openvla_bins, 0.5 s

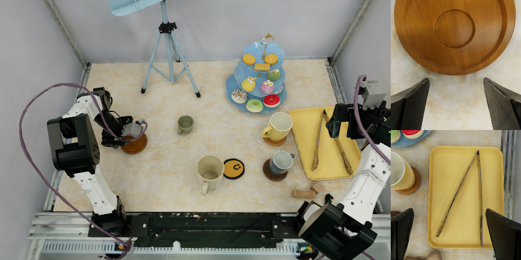R 455 -24 820, -5 -42 91, 100 -8 1, 89. L -307 37 1062, 28 50 82, -11 86 -50, 68. Camera 950, -4 -49 -87

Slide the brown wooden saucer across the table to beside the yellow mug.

128 128 128 128 128 128 255 159 134 123 129 130 133 192
